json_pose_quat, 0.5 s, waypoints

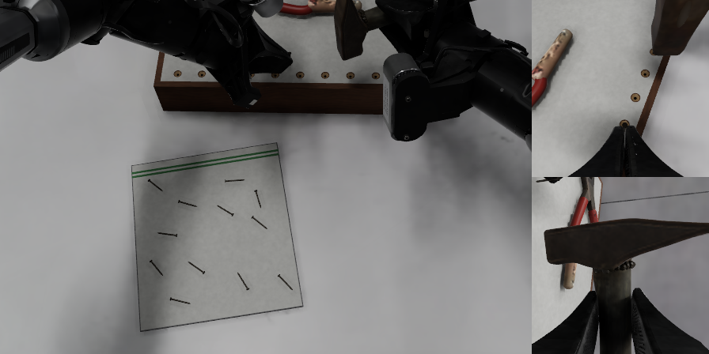R 455 -39 146, 73 63 -26, 29 6 95, 21. L 443 76 90, 23 -62 -75, -93 -37 2, 0. Camera 3 3 707, 44 11 -89, 7 -99 -9
{"right": {"position": [0.455, -0.039, 0.146], "rotation": [0.210, 0.381, 0.697, 0.569], "gripper": 0.021}, "left": {"position": [0.443, 0.076, 0.090], "rotation": [0.206, 0.774, -0.524, 0.288], "gripper": 0.000}}

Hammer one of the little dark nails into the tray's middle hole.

{"right": {"gripper": 0.000}, "left": {"position": [0.446, 0.073, 0.085], "rotation": [0.200, 0.776, -0.522, 0.293]}}
